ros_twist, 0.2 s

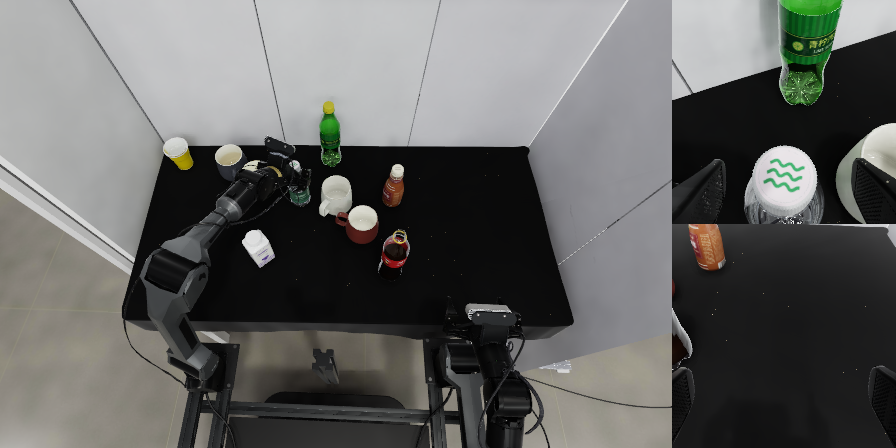R 98 -320 183, 86 -6 -50, -4 -100 5, 99. L 483 89 160, 67 -32 -66, -43 -90 1, 71. Camera -120 -35 977, 47 2 -88, -1 -100 -2

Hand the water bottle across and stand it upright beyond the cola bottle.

right_twist: {linear: {x: 0.000, y: 0.000, z: 0.000}, angular: {x: 0.00, y: 0.00, z: 0.00}}
right_gripper: {position: 0.099}
left_twist: {linear: {x: 0.018, y: -0.008, z: -0.017}, angular: {x: 0.01, y: 0.01, z: -0.02}}
left_gripper: {position: 0.066}
